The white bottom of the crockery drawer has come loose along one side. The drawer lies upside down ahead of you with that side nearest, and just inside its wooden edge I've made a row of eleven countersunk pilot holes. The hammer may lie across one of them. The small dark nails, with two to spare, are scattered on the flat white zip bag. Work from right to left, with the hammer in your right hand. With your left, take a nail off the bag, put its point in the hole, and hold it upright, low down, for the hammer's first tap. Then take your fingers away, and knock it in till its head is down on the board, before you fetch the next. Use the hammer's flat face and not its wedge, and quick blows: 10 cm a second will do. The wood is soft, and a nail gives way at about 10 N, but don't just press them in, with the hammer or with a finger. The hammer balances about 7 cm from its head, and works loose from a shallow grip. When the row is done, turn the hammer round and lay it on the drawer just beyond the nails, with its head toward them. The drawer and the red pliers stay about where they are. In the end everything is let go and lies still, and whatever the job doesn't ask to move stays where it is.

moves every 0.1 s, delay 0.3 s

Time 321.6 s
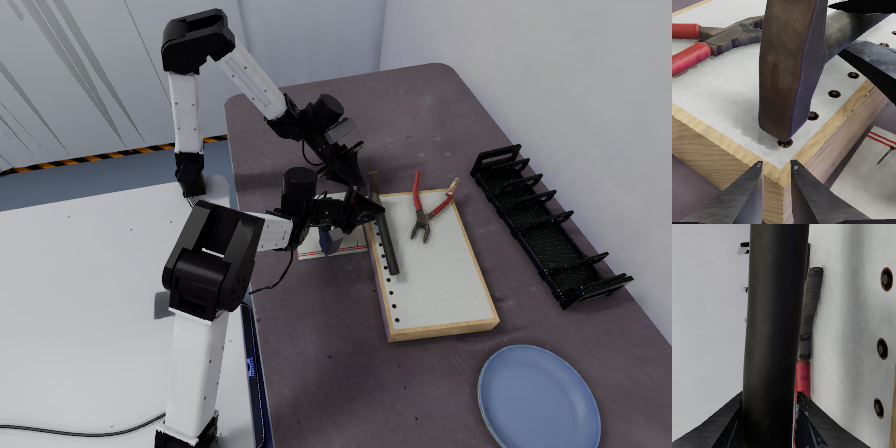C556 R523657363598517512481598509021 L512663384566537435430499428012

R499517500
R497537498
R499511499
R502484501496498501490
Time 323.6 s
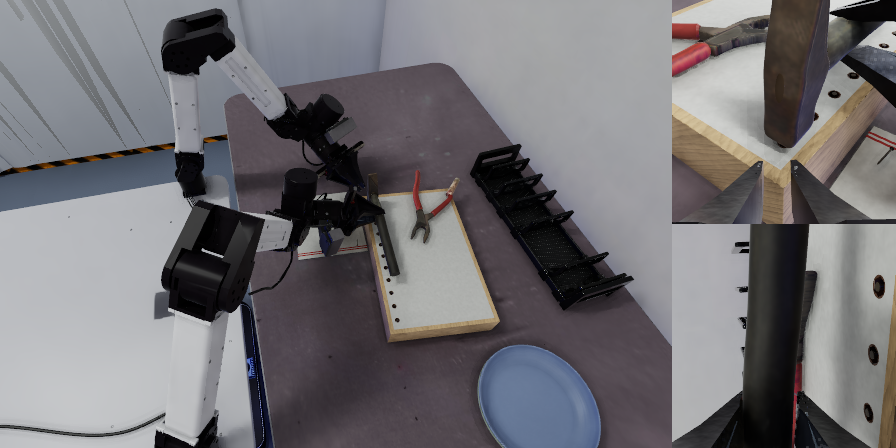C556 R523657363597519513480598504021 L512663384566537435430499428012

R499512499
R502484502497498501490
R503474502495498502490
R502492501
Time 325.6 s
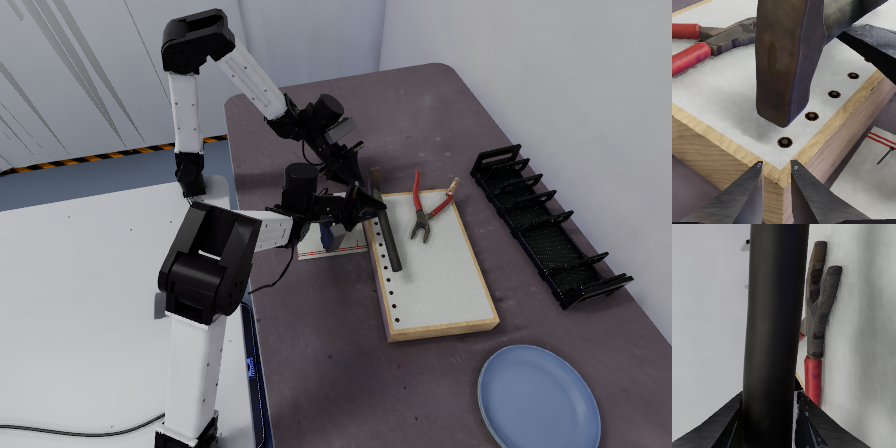C556 R524657363597519513480598506021 L512663384566537435430499428012

R500498501494498502490
R500494501494498502490
R501491502495498502490
R501489502497499501490
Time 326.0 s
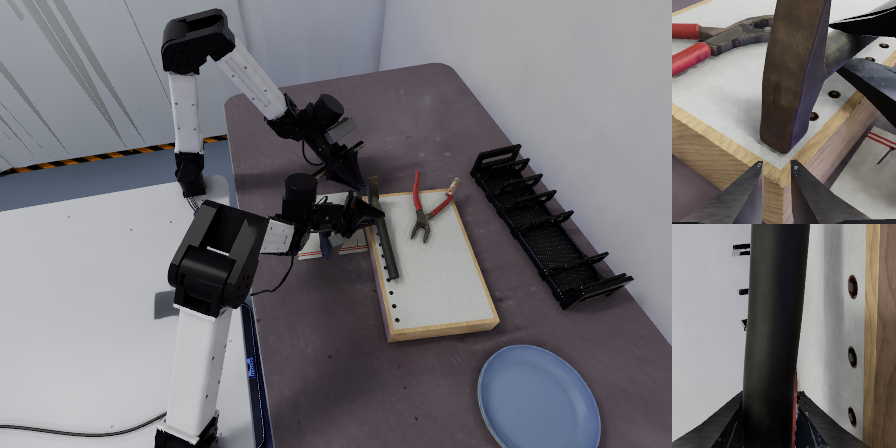C556 R524660362598517513482598509021 L512663384566537435430499428012

R502487502
R502487502
R502488502
R502488501
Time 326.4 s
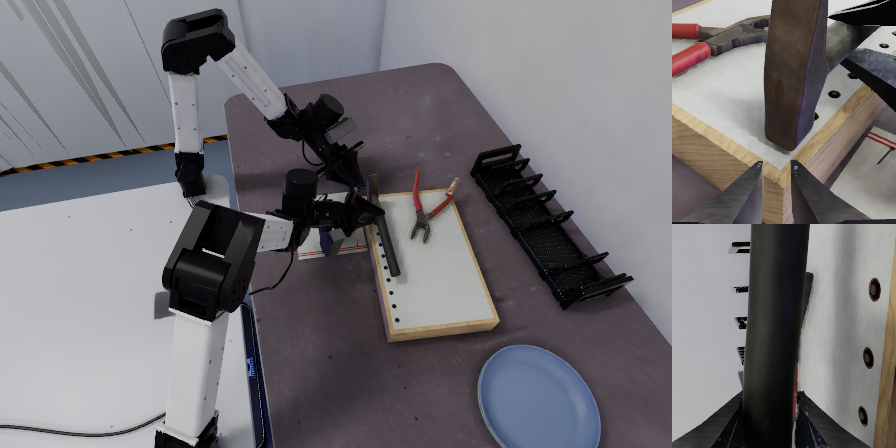C556 R523658362597520513480598504021 L512663384566537435430499428012

R502488501
R502490501
R502493501
R502495501
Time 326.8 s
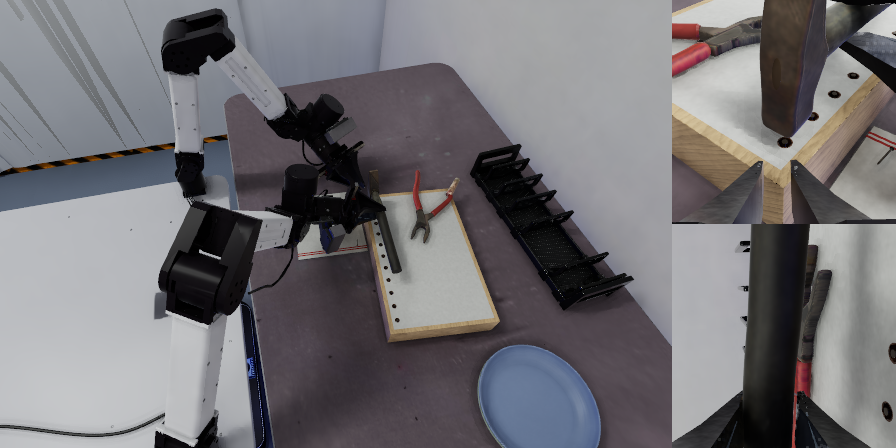C556 R524655363597520513480598504021 L512663384566537435430499428012

R502495501
R502495501
R501496501
R501497501
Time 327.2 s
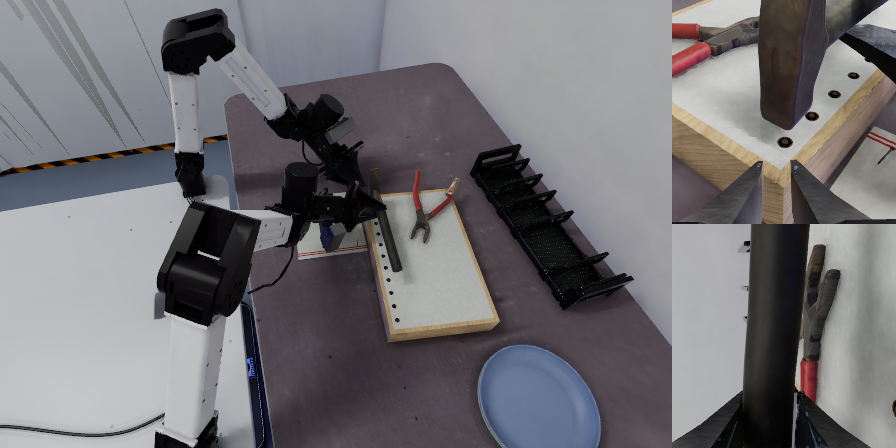C556 R524654363597520513480598503021 L512663384566537435430499428012

hold
hold
hold
hold
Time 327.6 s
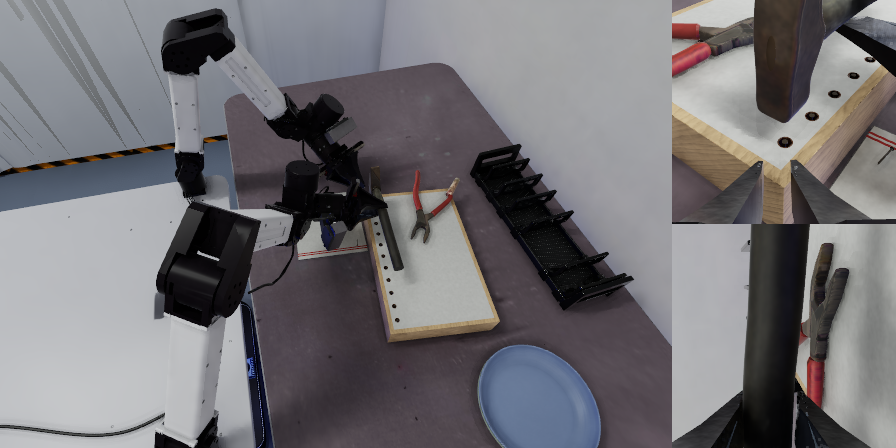C556 R524653363597520513480598504021 L512663384566537435430499428012

R502492496495496503490 L493494503500500500506
R505485493490493506490 L486489506500500500506
R507486490486491507490 L482487507500501500508
R506496489483490509490 L480489505500501501506
R505502489481489510490 L479489504500501501509
R506502488481489510490 L479488505499502501506
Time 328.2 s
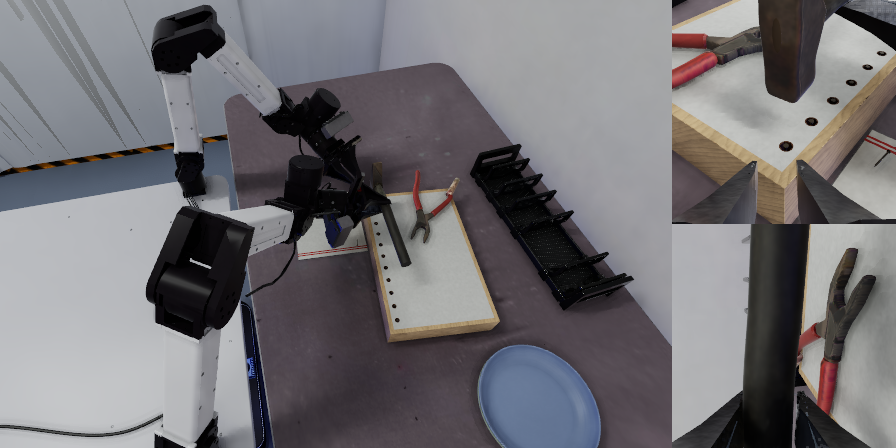C556 R526647361595526518475597494021 L509659386567537436431500427020

R508499487482489509490 L479489505499502501508
R509498485482489509490 L479489504499502501506
R510499484482489509490 L479489504499502501509
R510500483482489509490 L479488504499501501507
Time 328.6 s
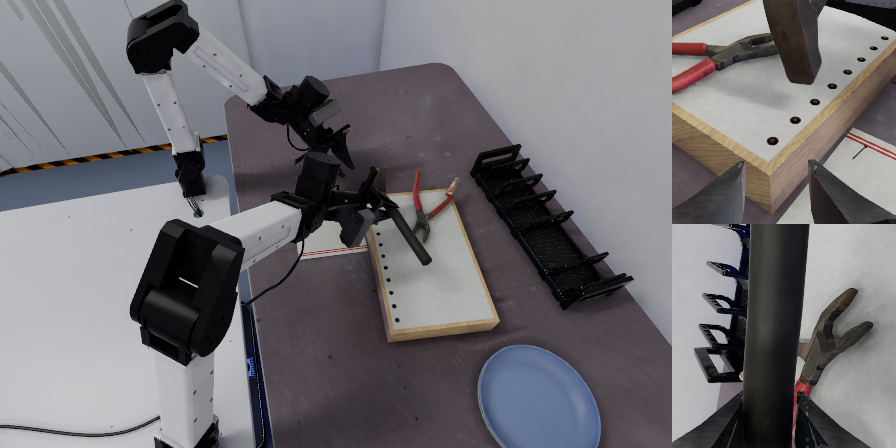C556 R529647356587543523465588468021 L503653389568537436431501427030

R510501483482488509490 L479488504499501501509
R510501482482488509490 L479488504499502501506
R510501482483489509490 L479488504499502501508
R511502481483489508490 L480486504499502501506
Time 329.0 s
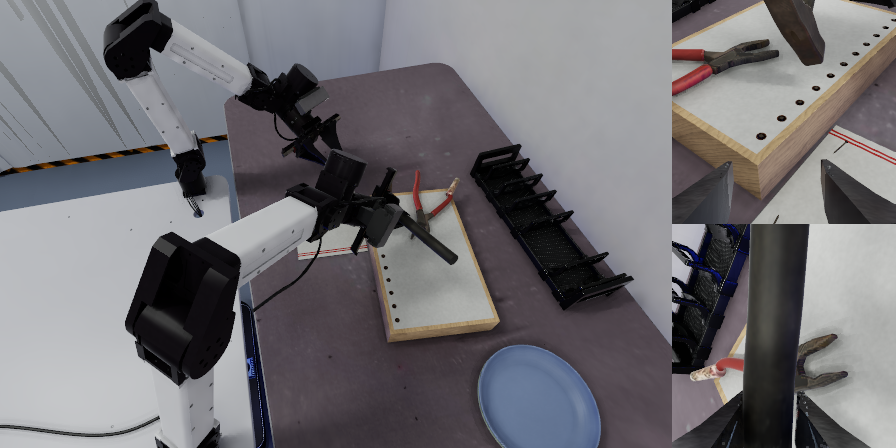C556 R533647350579557523461575447021 L497648391568537437431501427040

R511504481482488508490 L488491501
R511507481481488509490 L494497499
R511508481481488510490 L497499498
R510508480482489510490 L498498499
